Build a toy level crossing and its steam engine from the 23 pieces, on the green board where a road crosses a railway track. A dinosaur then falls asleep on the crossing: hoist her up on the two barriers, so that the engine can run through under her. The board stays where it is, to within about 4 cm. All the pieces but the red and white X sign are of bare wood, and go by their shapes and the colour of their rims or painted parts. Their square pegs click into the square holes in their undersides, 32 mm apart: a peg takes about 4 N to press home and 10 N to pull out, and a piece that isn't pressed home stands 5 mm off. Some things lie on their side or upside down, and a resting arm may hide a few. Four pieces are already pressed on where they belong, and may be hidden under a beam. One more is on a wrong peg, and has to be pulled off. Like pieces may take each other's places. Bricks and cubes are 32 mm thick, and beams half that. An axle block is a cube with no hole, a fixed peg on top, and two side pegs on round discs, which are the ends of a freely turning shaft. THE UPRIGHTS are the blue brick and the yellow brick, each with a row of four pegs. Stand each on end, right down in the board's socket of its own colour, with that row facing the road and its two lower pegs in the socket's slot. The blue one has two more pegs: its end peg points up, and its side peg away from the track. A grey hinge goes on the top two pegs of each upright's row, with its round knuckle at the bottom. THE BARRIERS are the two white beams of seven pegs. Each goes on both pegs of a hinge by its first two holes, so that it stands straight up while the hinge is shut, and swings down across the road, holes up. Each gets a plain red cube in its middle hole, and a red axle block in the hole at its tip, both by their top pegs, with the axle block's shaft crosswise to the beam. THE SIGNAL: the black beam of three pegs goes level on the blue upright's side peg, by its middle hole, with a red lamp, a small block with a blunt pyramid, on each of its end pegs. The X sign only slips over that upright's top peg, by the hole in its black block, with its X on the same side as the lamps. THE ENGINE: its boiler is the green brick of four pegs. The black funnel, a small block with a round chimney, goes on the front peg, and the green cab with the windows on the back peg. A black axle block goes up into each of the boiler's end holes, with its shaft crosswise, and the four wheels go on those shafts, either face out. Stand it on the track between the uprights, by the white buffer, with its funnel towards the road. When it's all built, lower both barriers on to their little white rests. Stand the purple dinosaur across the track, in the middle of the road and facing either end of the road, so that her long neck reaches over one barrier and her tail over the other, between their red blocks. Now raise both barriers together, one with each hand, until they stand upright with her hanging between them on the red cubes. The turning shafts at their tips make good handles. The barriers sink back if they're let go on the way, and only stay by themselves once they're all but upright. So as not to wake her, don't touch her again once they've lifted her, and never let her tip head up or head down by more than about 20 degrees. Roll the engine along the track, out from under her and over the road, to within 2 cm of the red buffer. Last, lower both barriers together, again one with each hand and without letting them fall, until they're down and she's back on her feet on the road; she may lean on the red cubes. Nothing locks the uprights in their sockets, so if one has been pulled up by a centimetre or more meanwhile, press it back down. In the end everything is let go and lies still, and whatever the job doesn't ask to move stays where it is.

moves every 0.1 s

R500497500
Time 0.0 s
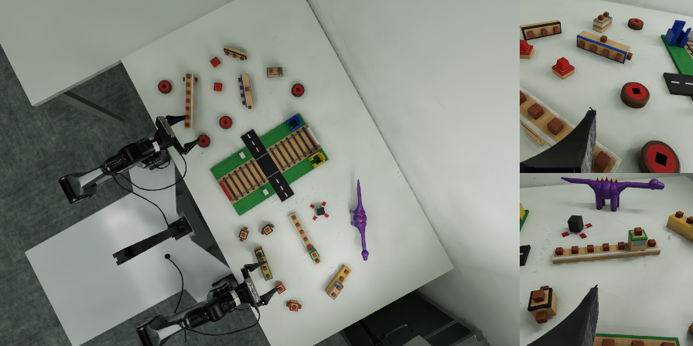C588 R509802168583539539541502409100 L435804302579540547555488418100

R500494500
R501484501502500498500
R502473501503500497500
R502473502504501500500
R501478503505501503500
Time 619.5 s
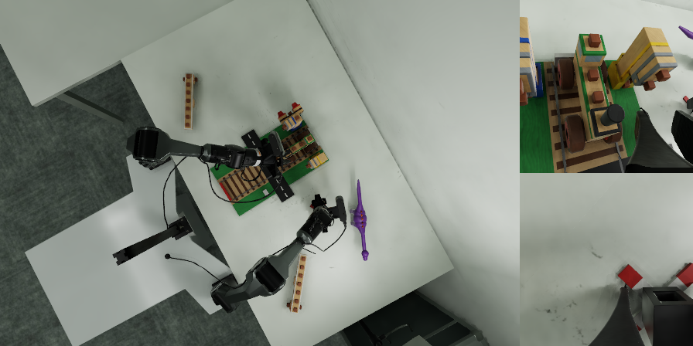C588 R561830225520598504521500402054 L523792272578563503530467410023

L500498467487507489500
L499497464486507488500
R499501500500500500460 L496498458484509486500
R500500500500500500460 L494498455482509485500
R500500500500500500461 L492496458482508484500
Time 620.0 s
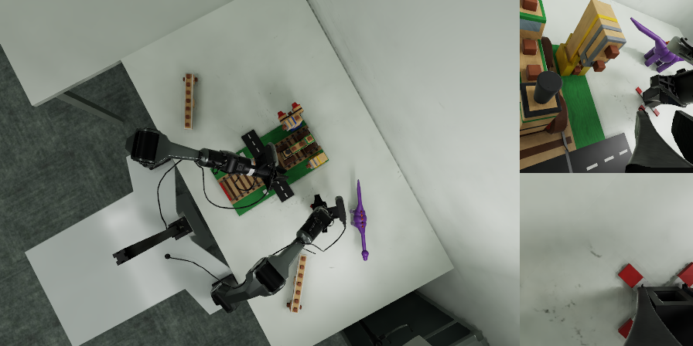C588 R561830225520598504521500402028 L521793257585549483515446417023

R500500500500500500473 L491494461482508484500
R500500500500500500473 L491494467482506483500
R500500500500500500473 L492495471482505483500
L497501476481501484500
L502506481482499484500
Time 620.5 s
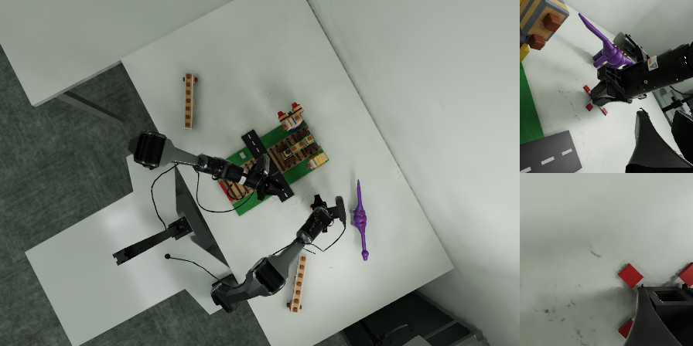C588 R561830225520598504521500402028 L519792244592523468495427432023

R499488500 L512513488487497487500
R499477500 L519518494492496490500
R496469501503504501490 L514514498497497495500
R495463503506509502490 L508505500499498496500
R493466506510515503490 L503499500500499497500
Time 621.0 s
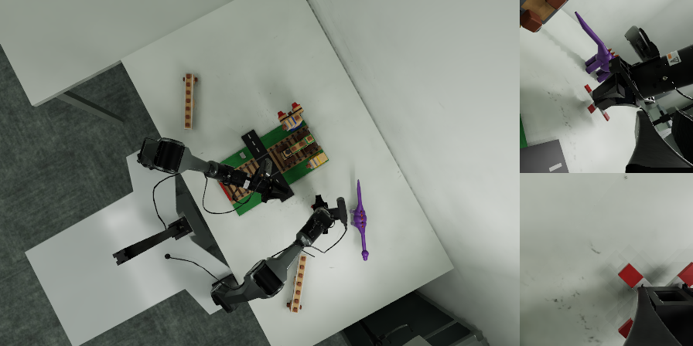C588 R561823225520598505517502401028 L523798242595513470492421439023

R492472508513519504490 L502498500
R490477508513521504490
R489480507513521505490
R489483507513521505490
R489484508514521505490
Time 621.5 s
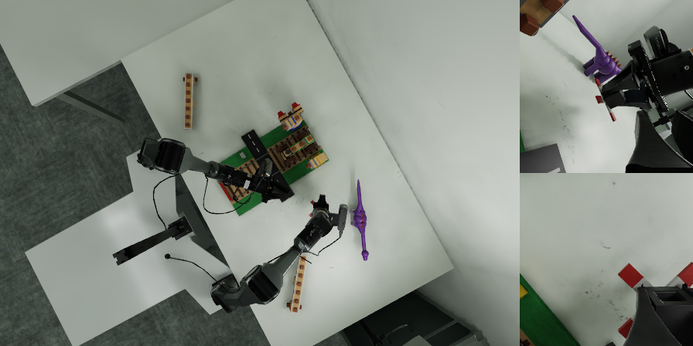C588 R557816226518597514488516402028 L524797242595512470490422439023

R490485508514521505490
R491485508514521505490
R491485508514521505490
R491484508514521506490
R491484508514521506490
